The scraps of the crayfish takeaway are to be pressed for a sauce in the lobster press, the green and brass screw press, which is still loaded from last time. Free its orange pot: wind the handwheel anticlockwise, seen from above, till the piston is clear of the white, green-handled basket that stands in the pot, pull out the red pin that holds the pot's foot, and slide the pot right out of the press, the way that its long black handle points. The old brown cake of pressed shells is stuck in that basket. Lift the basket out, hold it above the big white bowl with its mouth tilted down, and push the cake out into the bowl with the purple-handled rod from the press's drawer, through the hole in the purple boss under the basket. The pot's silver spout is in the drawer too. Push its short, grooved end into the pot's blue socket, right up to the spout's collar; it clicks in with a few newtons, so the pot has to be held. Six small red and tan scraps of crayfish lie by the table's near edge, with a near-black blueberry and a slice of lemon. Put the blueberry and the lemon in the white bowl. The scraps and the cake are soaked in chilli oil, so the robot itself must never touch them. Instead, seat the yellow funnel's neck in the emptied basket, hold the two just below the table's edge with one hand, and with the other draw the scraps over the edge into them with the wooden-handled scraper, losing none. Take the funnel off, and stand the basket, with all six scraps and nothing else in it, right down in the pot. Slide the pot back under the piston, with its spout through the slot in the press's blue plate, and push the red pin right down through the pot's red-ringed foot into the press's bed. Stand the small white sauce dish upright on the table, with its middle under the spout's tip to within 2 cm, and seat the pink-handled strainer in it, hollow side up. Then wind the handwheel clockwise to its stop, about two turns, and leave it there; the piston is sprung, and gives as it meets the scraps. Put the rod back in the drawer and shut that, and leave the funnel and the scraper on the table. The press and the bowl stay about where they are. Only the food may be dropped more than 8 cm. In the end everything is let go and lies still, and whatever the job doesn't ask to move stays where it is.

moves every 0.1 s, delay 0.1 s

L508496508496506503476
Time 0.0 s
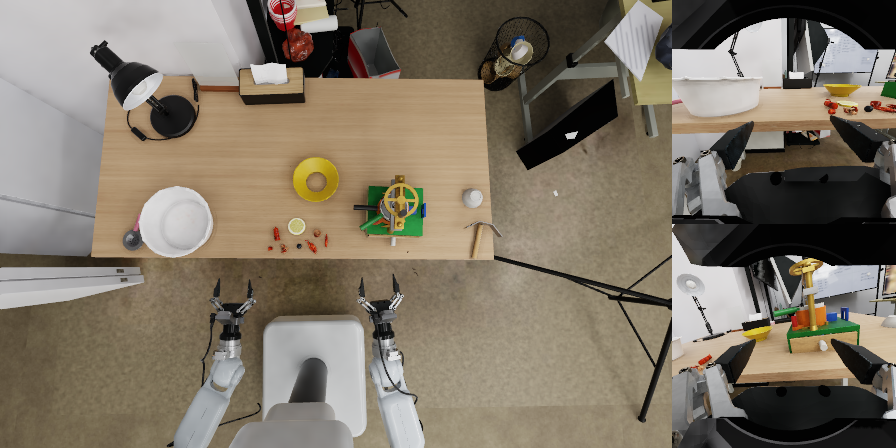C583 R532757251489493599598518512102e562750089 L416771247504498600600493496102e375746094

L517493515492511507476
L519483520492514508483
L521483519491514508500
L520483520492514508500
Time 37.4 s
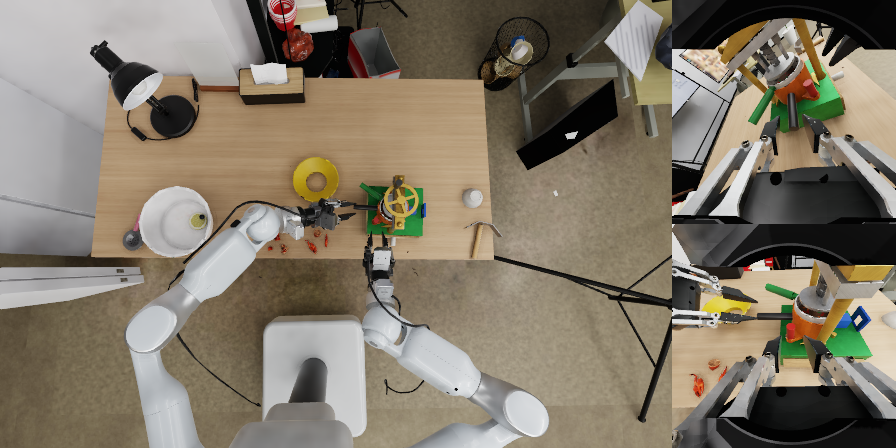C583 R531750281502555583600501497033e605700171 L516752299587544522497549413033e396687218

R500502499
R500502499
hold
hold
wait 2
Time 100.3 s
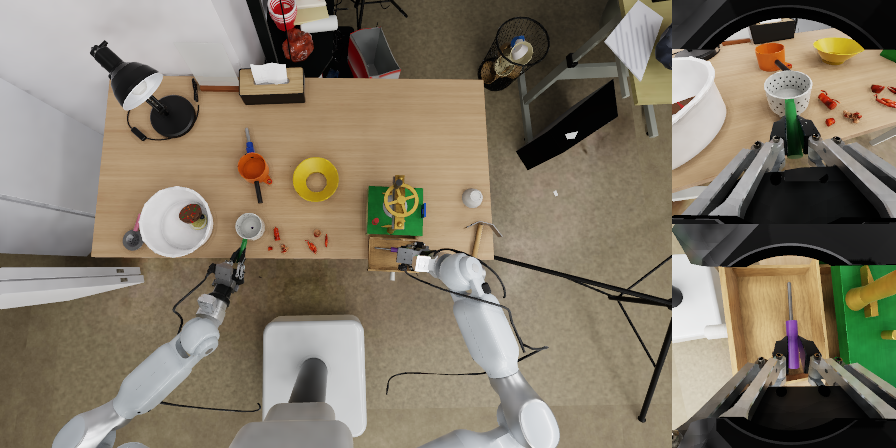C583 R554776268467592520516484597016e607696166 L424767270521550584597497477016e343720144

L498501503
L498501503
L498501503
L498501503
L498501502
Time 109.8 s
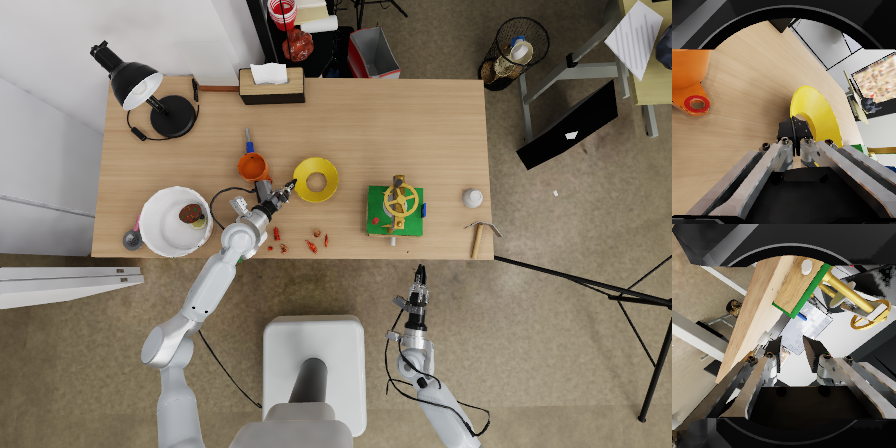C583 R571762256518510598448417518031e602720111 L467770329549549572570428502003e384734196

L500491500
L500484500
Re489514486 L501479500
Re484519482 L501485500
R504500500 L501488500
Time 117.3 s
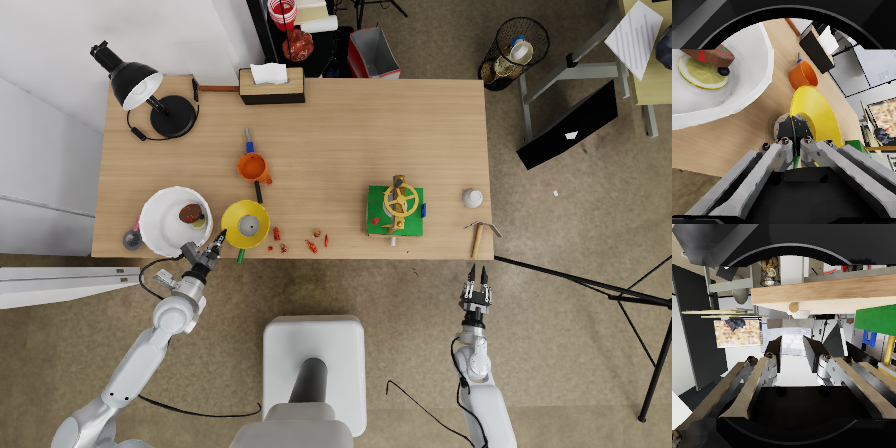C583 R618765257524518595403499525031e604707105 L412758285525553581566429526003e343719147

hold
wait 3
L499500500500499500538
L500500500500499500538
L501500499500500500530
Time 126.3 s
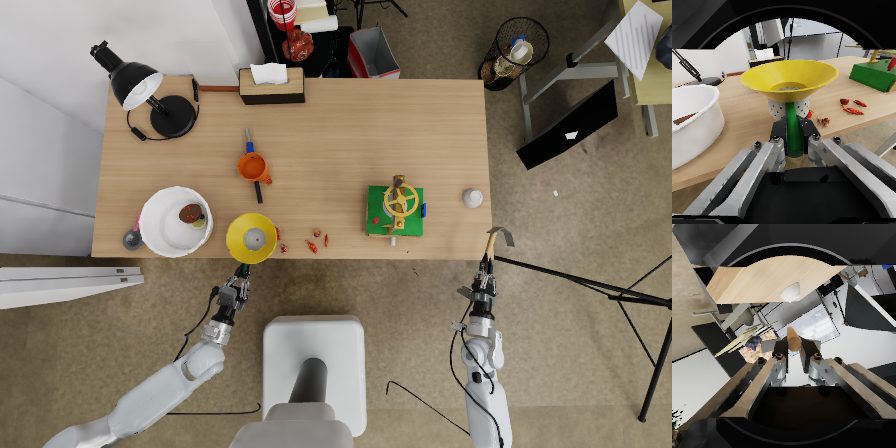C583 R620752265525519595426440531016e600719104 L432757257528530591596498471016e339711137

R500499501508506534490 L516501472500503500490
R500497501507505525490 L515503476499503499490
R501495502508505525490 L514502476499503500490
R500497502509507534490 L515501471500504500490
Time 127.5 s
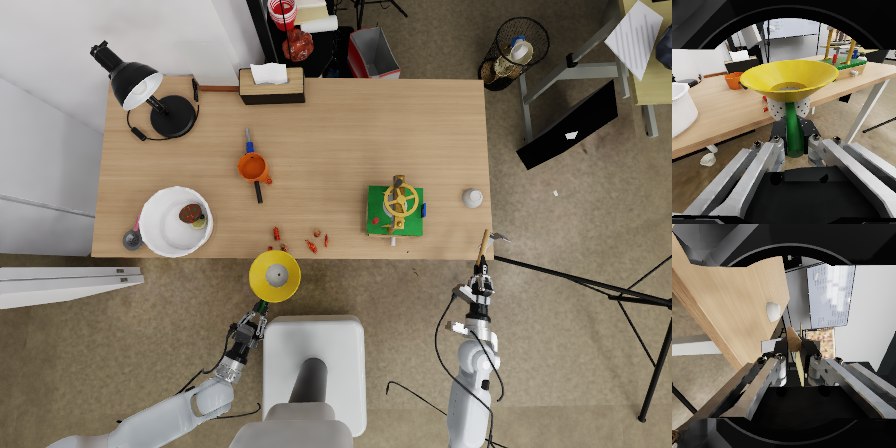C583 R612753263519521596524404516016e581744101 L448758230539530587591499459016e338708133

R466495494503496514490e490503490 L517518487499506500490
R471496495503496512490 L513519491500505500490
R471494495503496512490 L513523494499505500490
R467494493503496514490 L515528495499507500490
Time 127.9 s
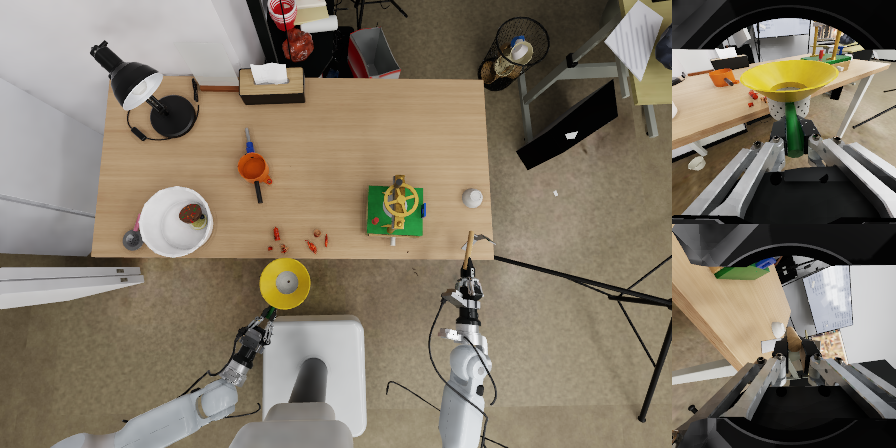C583 R601751261511520597541410514016e577746098 L455764226546530583588498452016e339712132

R470495495503497511490 L512525497500506501490
R470495495503496512490 L511526498500505501490e507518495
R465495494503495515490 L515528497500506500490e509521496
R469496494502496512490 L511526497499505501490
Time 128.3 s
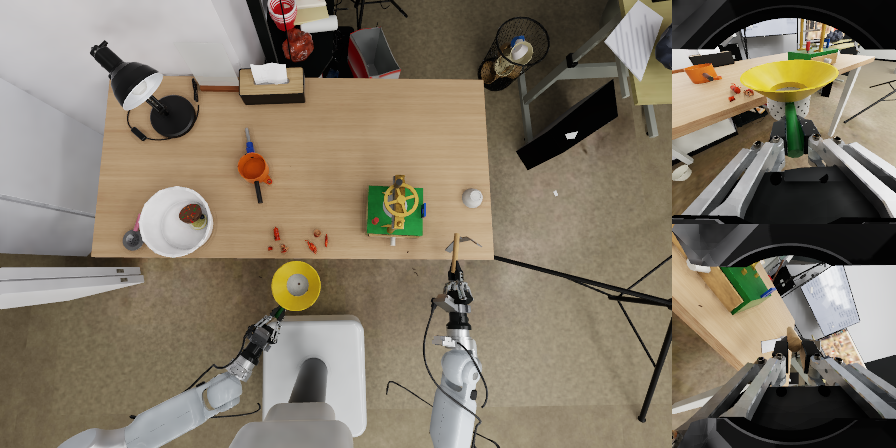C583 R588750259503517599557419512016e571749095 L461774224554530579583498444016e342719132

R469496495502496512490 L509527500500505501490
R464497494503496514490 L513529500500506500490
R469499495503496512490 L509527500499504500490
R468499494503496512490 L509527501500504501490
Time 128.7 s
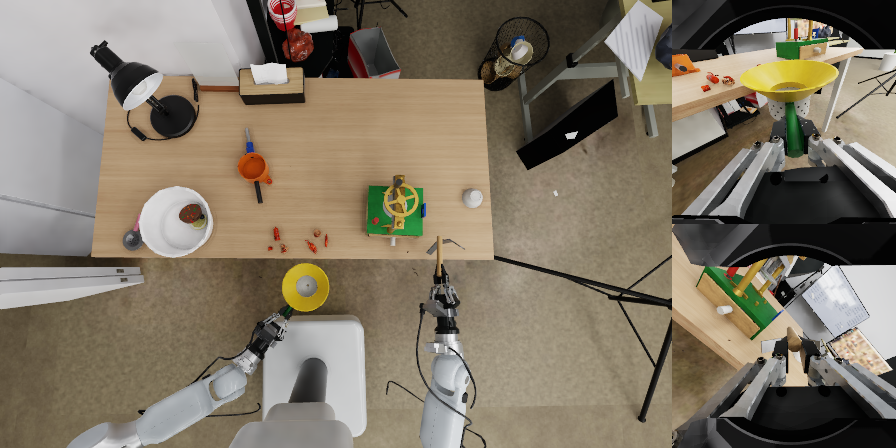C583 R576749256496513599570429512016e565751093 L465784224559530574579498438016e345726132

R465500493503496515490 L512530502500505501490
R469500495503496512490 L509527502500503500490
R470502495503496512490e489501493 L508526503500503500490
R465503494504496515490e487501492 L511530502500505500490
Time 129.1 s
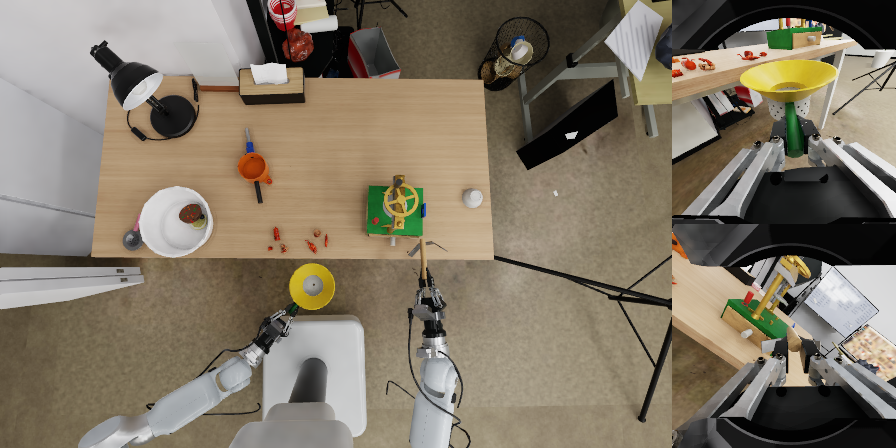C583 R565749254489507599581442513016e558753090 L470793225564530571575498434016e349732133

R468504494502496512490 L508527502500504501490
R469505494502496512490 L505520506
R466504493504495515490 L505514510500502500490
R469506494503496513490 L504510510
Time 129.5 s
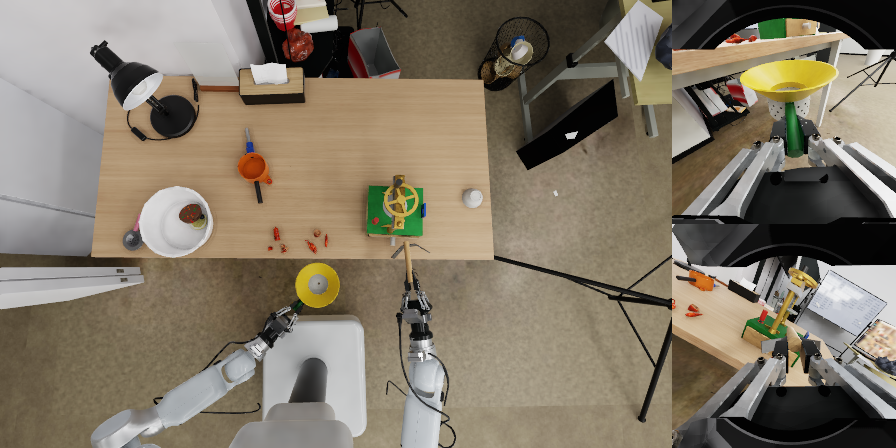C583 R552750252483500599590458515016e554753087 L473801227567530568572498430016e352737135

R471508494502497512490e498496494 L500506514
R466507493503496515490e501495494 L501503517
R468509494502495512490 L500501516e505507502
R470509494502496512490 L500501516e505506502
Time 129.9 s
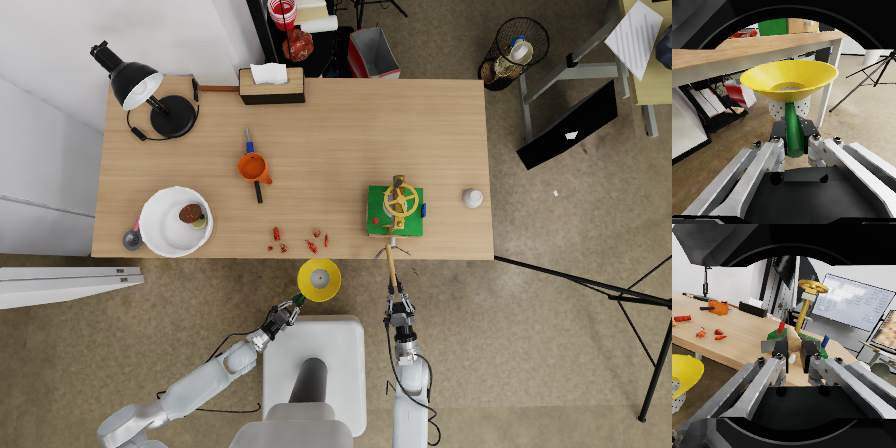C583 R540753249479494598595473519016e551753085 L473803232567530568572498430016e354739137

R470506494502497513490e500498498 L500502515
R471507494502497513490e507497499 L500502515
R481505496501497507490 L499501509
R484505497501497506490 L500501507
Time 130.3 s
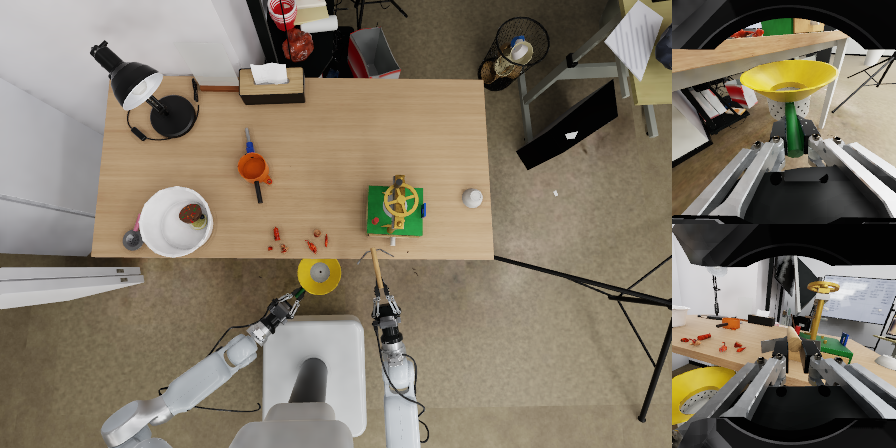C583 R531755247477488597597487521016e550752085 L473803237567530568572499430016e356741139

R485503497502498506490 L500502507
R484503497501498506490e509499503 L500501509
R487501498501498505490e514497504 L500501507
R488501498501498504490 L500501505
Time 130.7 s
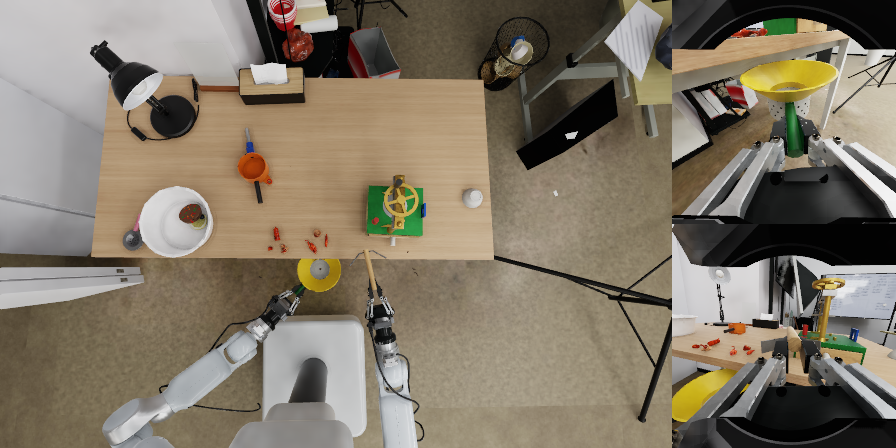C583 R526755246476485596597494523016e551752085 L473803240567530568572499430016e356742140

R489502499501498504490 L500502504
R491500499501499504490 L500502505
R491500499501499504490e507500503 L500501505
R490500498501499504490e509499504 L500501504
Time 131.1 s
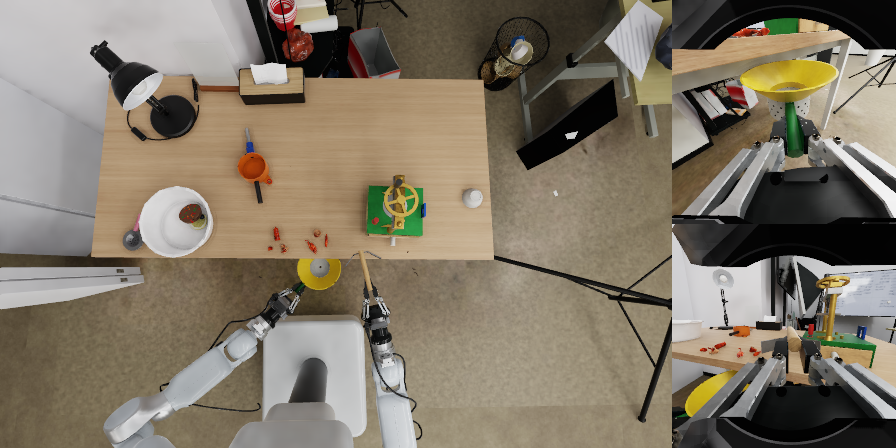C583 R523756246477483596597499524016e552752085 L473803241567530568572498430016e357742140

R492500499 L500501503
R496499500 L501502501
hold
hold
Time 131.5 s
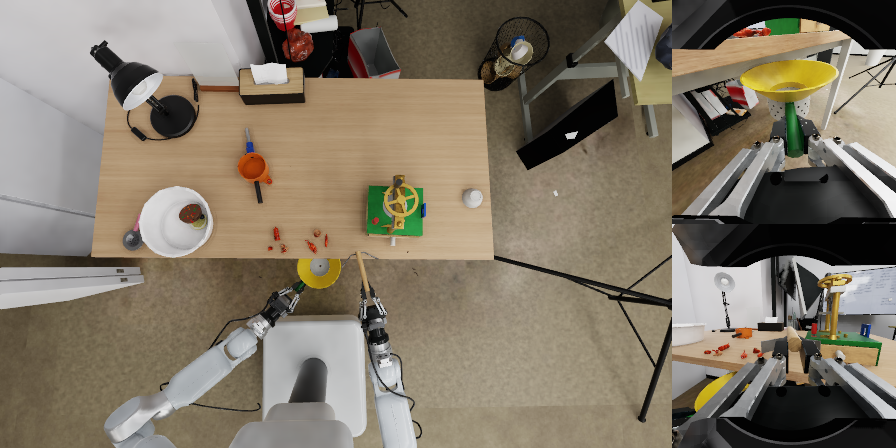C583 R521757246476482595597500524016e554752086 L473803242567530568572498430016e357742141

hold
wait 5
R487501509
R475501517
R469500521500501501490
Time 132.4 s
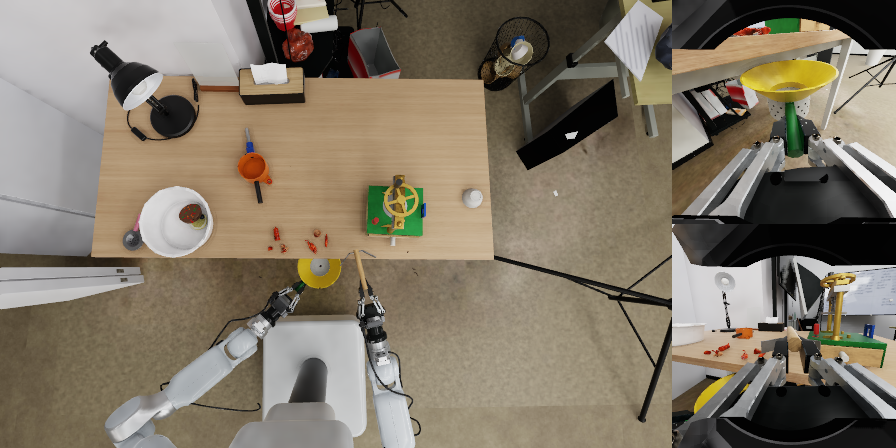C583 R517757249476482595597500525016e552755089 L473803242567530568572498430016e357742141

R470500521e493518525
R469501521500502501490e499516527
R468501520
R467501520
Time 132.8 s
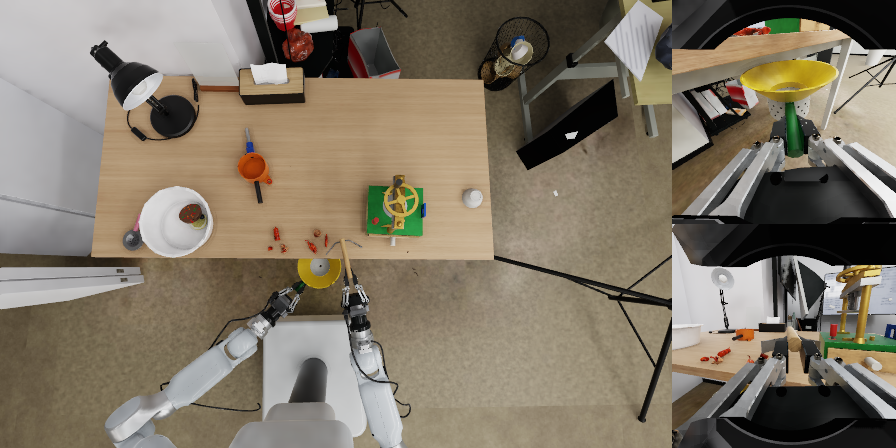C583 R505757257478482596598500522016e548762099 L473803242567530568572498430016e357742141

R469501522500501500490
R469501522e498514533
R469504521500502501490e505512537
R467507520
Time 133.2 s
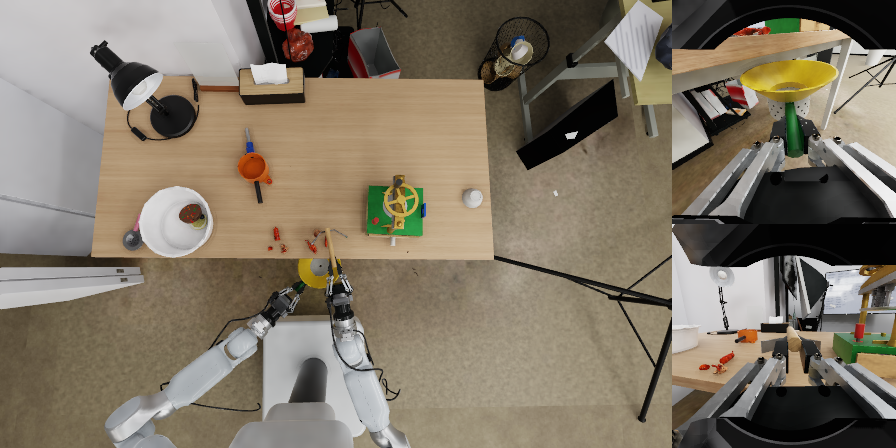C583 R494758266481482597598501519016e544768109 L473803242567530568572498430016e357742141

R474507514
R489518507e508503518
R499530502e518500516
R498530500
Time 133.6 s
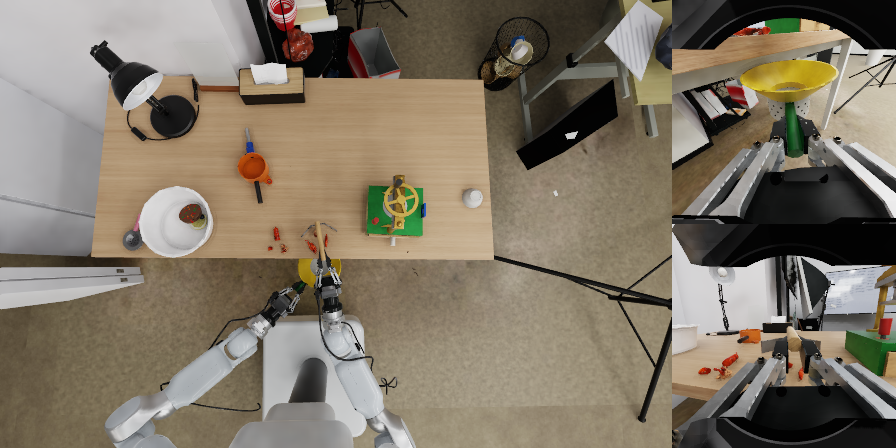C583 R488765269481481596598501519016e545770117 L473803242567530568572498430016e357742141

R497520500
R500508491
R501502481500498500490e521492494
R500501474e527489491
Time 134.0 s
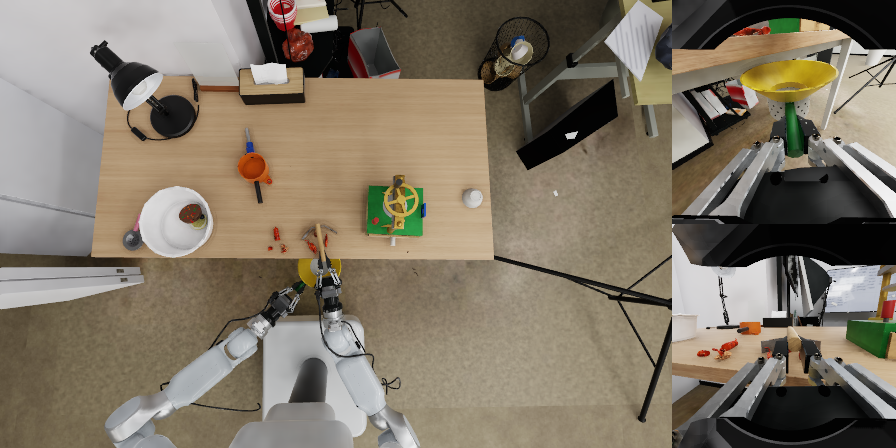C583 R488769266480482596598501520016e549769117 L473803242567530568572498430016e357742141

R499500475500497499490
R497500478
R500500481500498500490
R500500483
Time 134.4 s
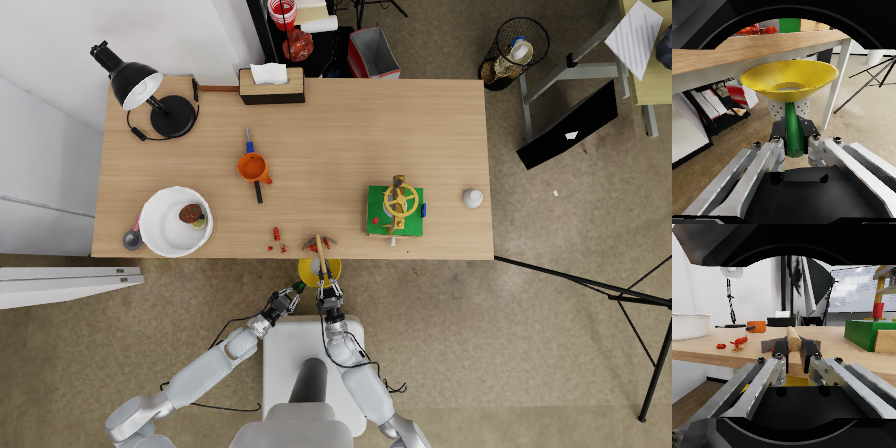C583 R488769258477482596597501523016e556765113 L473803242567530568572498430016e357742141

R500500484500498500490
R500500484
R500501484
R499500484499498500490
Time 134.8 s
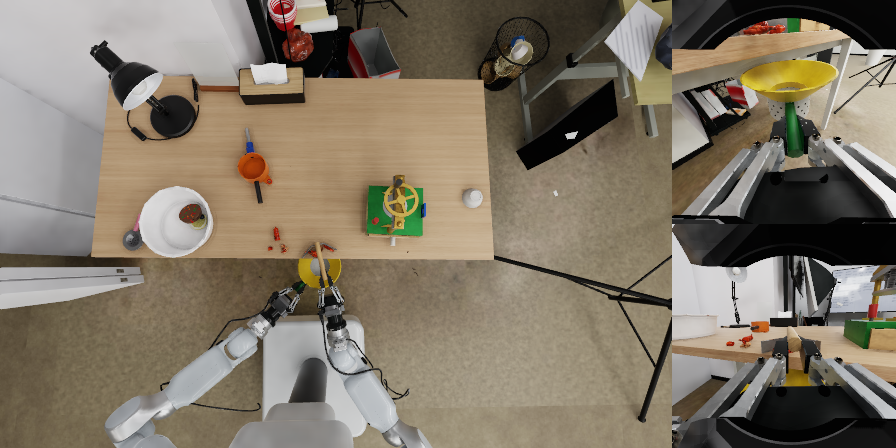C583 R488769252476482595597501525016e559763109 L473803242567530568572498430016e357742141

R500500484
R500500484
R500500484500498500490
R500500485
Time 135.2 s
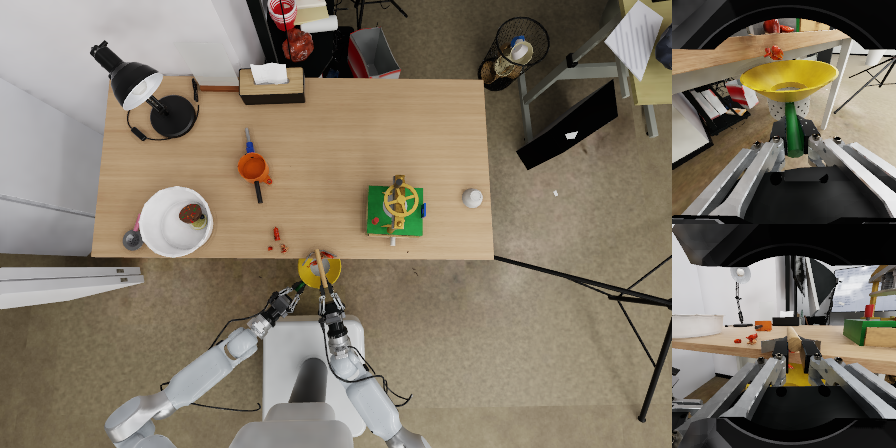C583 R489769246474482595596501527016e561760105 L473803242567530568572498430016e357742141

R500501487
R499500490
R500500494
R500500494500499500490
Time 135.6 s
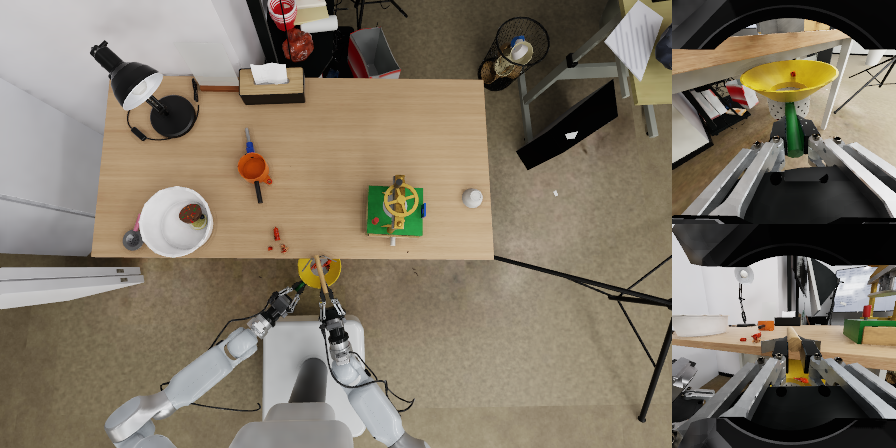C583 R489769243473482595596501528016e563758103 L473803242567530568572498430016e357742141

R500500492
R500501491
R499500491
R500500495
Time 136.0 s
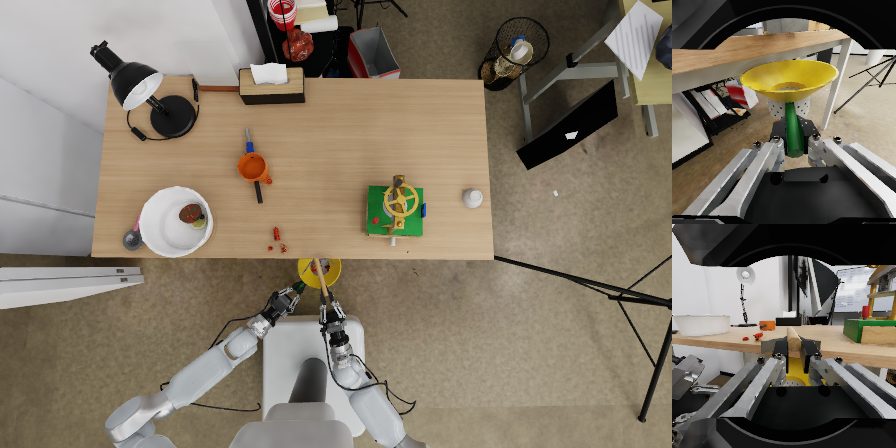C583 R489770240472482594596501529016e564757102 L473803242567530568572498430016e357742141

R499500498
R500500499
hold
R500487503 L490500500
R500474507 L479500500
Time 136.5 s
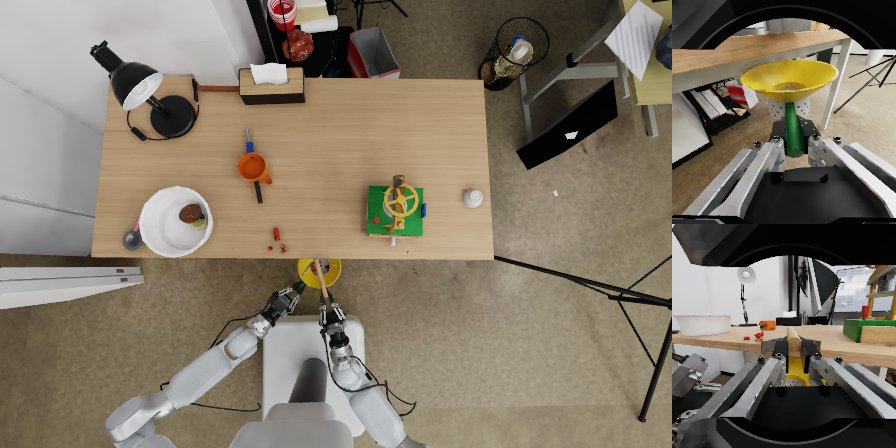C583 R489769240472483594596501529016e564757102 L473803242567530568571498430016e356741141

R492470514501499500490 L472500501
R484475520 L473500501
R477485524 L477500501
R473491525501498501490 L479501501
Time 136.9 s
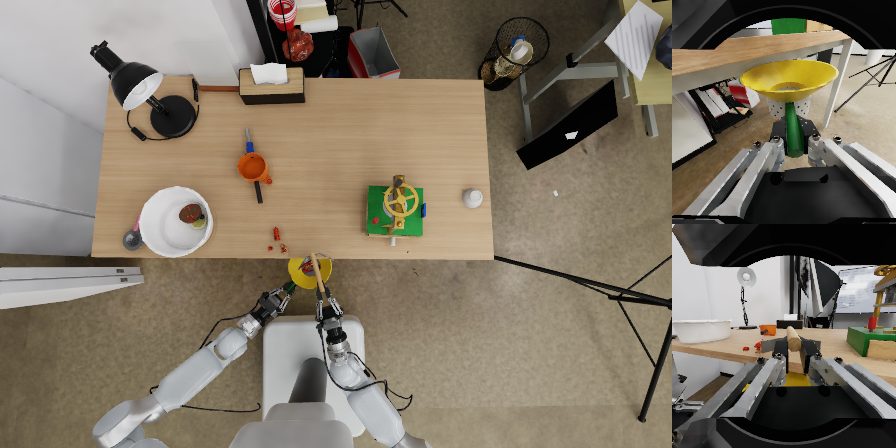C583 R484760247471483594596501529016e561760106 L463803242567530568571498430016e352736139

R472497525 L481501501
R473498525 L481501501
R471498525 L481500501
R472498524500499500490 L482500501
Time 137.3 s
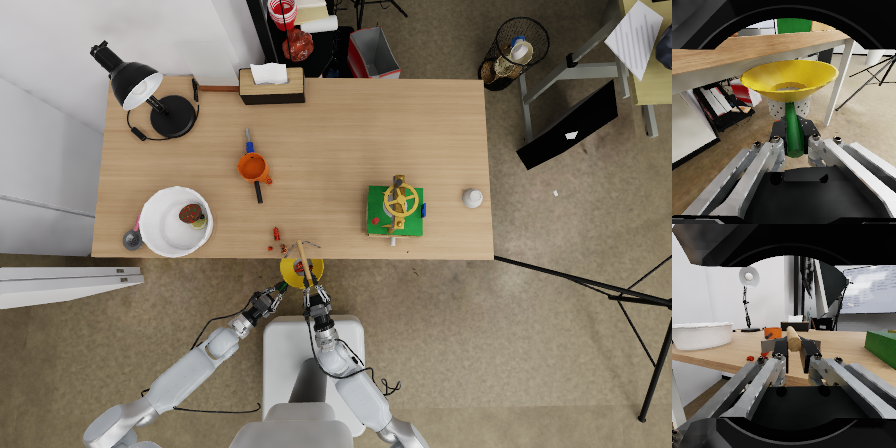C583 R473759257470482594595501531016e553767116 L456803242567530568571498430016e349732138

R473497525e486511533 L482500500
R472497525500498500490e489509537 L481501500
R472497525 L481501501
R472502525 L478501501
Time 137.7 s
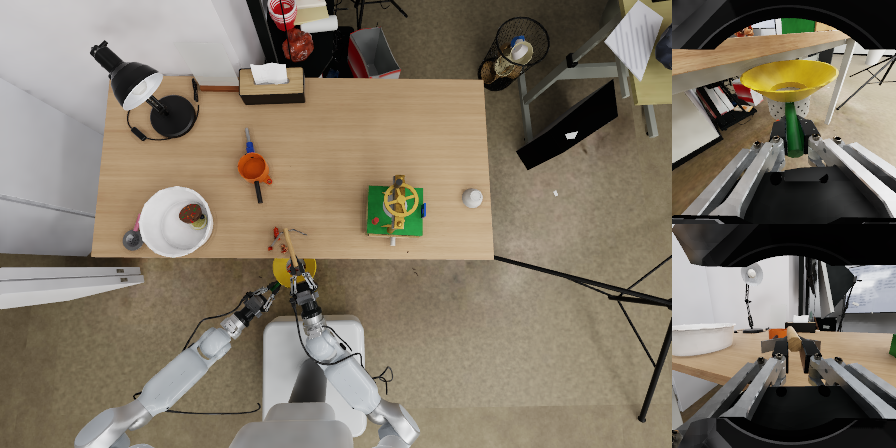C583 R463759266469483593595501532016e546771129 L449803242567530568571498430016e347728137

R471506525501499500490e486505537 L476500501
R480506516e499501533 L482501501
R491516507 L481501501
R498529501 L478499500
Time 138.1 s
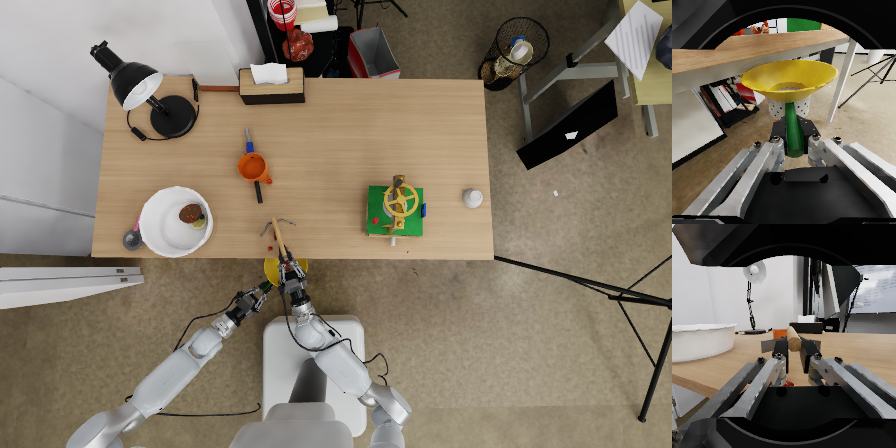C583 R455761273468481593594501533016e543772139 L442803242568530568571498430016e345725137

R500530500 L481501501
R499519500e509498512 L492501501
R499507489499499500490e516496507
R498501479500497499490
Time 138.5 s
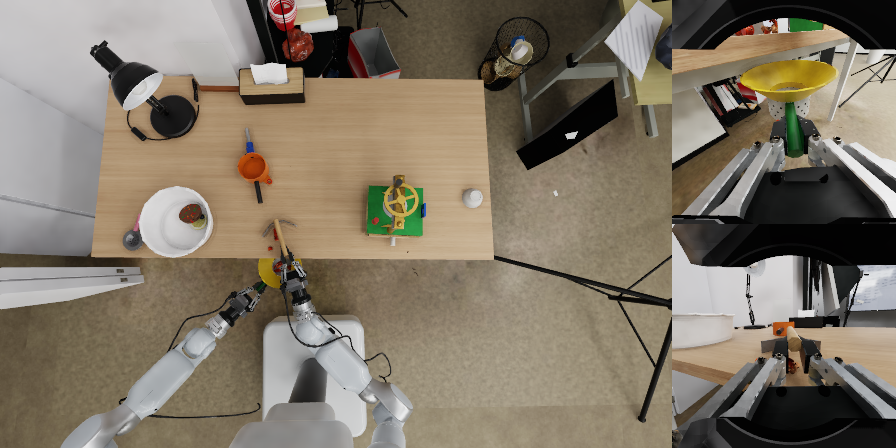C583 R456770272468482593594501533016e545772139 L438803242567530568571499430016e344723136

R498500473
R499500471500498501490
R500500474500498501490e516495489
R501500477500498500490e516495492
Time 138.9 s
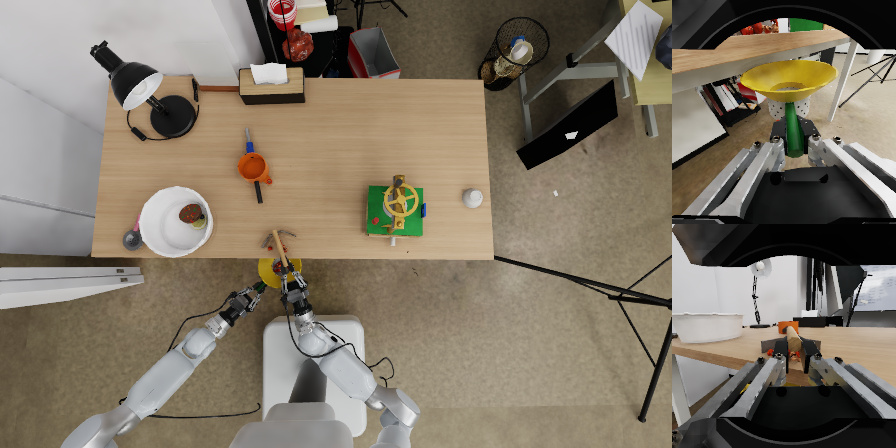C583 R456770262465482592593501536016e550771136 L438803242567530568572498430016e344723136

R499500480
R499500482500498500490
R499500483
R500500483500498500490
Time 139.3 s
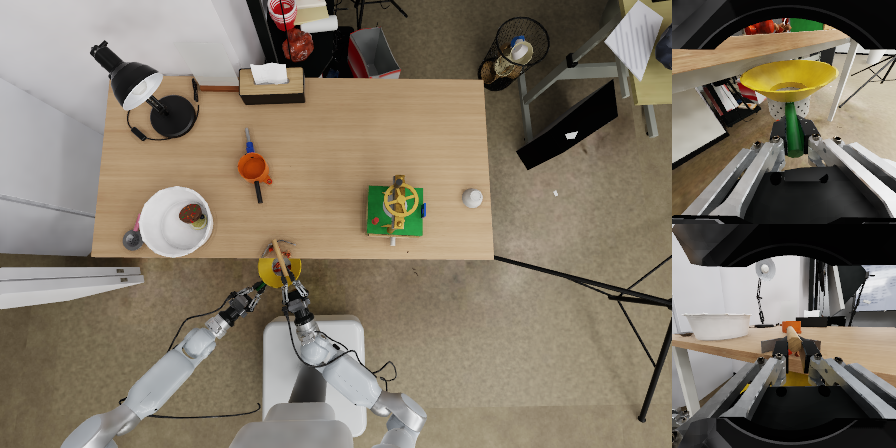C583 R456770255463482591593501538016e555769133 L438803242567530568572498430016e344723136

R500500482
R500500483500498500490
R500500483
R500500483500498500490
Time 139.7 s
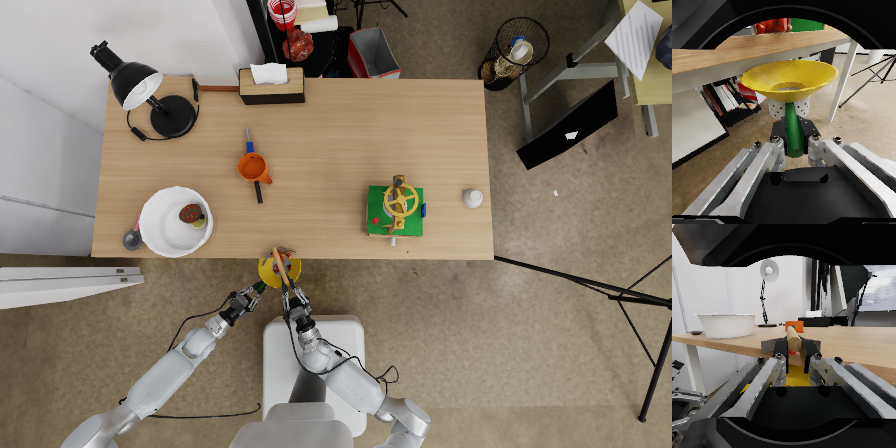C583 R456770249461482590592501540016e558768129 L438803242567530568572498430016e344723136

R500500484
R500500486
R499500489499499500490
R499500493
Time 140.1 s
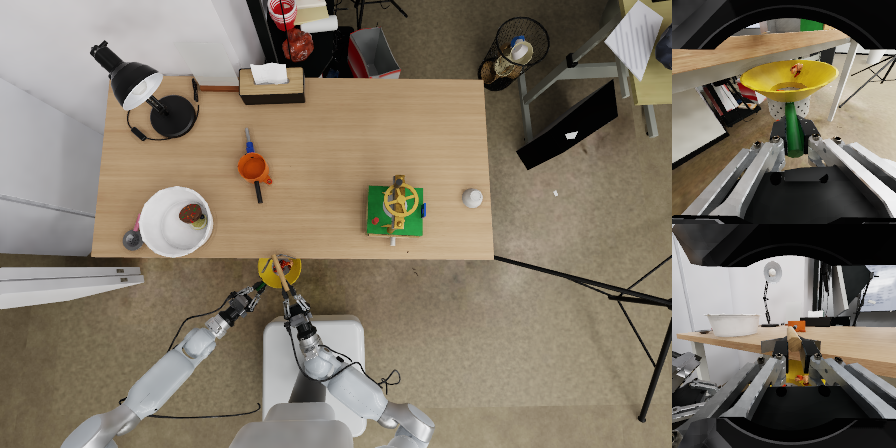C583 R456770243460482590591501541016e560766126 L438803242567530568572498430016e344723136

R500500494
R499500492500499500490
R499500491
R500500491
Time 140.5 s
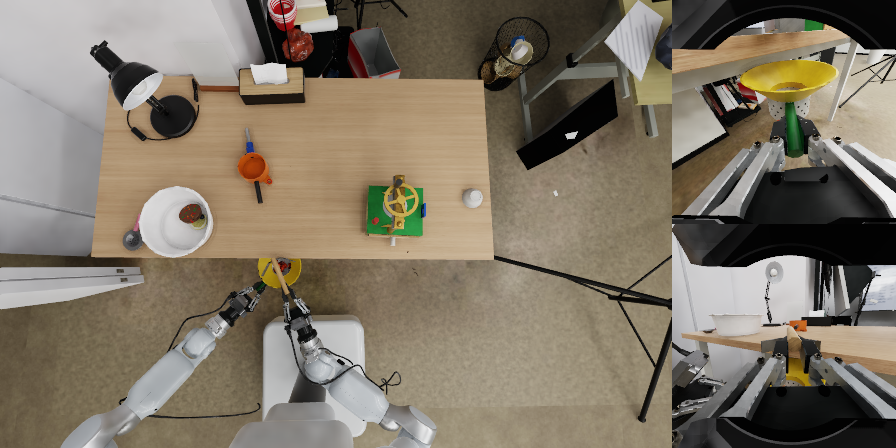C583 R456770241459482589591501542016e561766125 L438803242567530568572498430016e344723136

R500500494
R500500497
hold
hold
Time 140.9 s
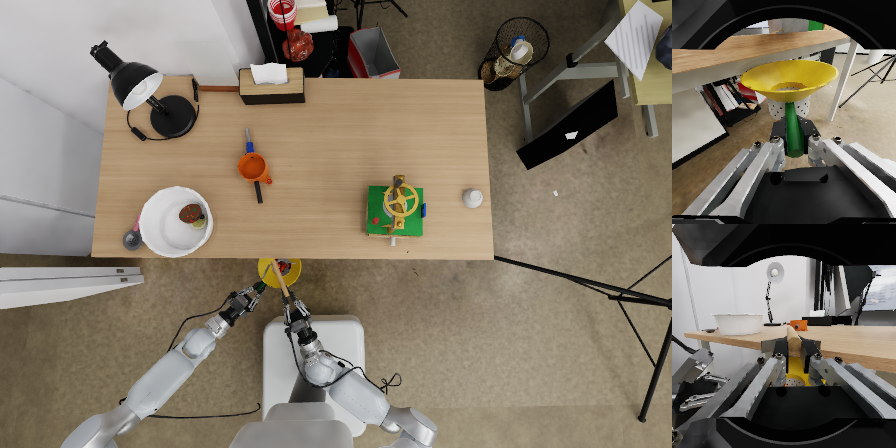C583 R456770239459482589591501542016e562765125 L438803242567530568572498430016e343722136

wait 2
R500487505 L501500492500499500490
R500474510 L501500483500497500490
R510470517 L504500476499497500490
R520476521501502501490 L506500474499498500490
R528489522501504500490 L505499479500498500490
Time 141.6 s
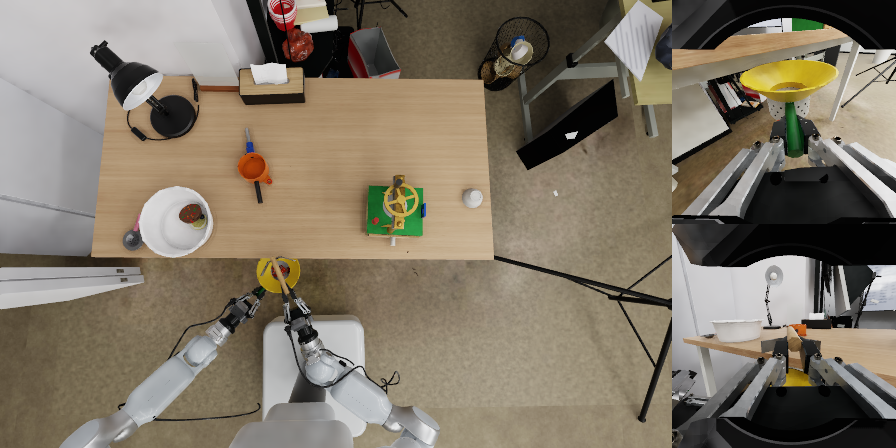C583 R460762245460483590591502541016e564764126 L437803236563530571575499434016e342720133

R530495520501504500490 L504500482500498500490
R533501521501505499490 L504500483499498499490
R520500514501503499490 L504500489
R521501514500503500490 L504499489500499500490
